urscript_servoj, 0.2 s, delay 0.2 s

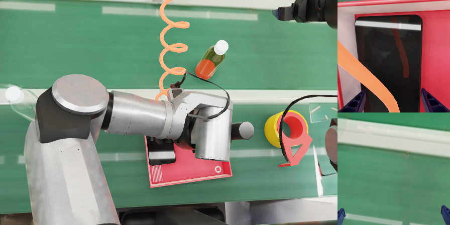R joints -48 -18 -6 -97 -17 102 -87, 543 -220 247, 58 9 -81, 16 -99 1, 103. L joints -67 31 -86 -106 52 89 -11, 265 90 37, 15 21 -96, 8 -98 -20, 63. Camera 146 200 833, 22 -15 -96, -4 -99 14
servoj([-0.8461, -0.3119, -0.1071, -1.6995, -0.3035, 1.7747, -1.5244]) # right
rq_move(0) # right
servoj([-1.1736, 0.5439, -1.5047, -1.8544, 0.9041, 1.5613, -0.1943]) # left
rq_move(100) # left

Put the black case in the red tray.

servoj([-1.2079, 0.7198, -1.4596, -2.0683, 0.9787, 1.6081, -0.3248]) # left
rq_move(101) # left
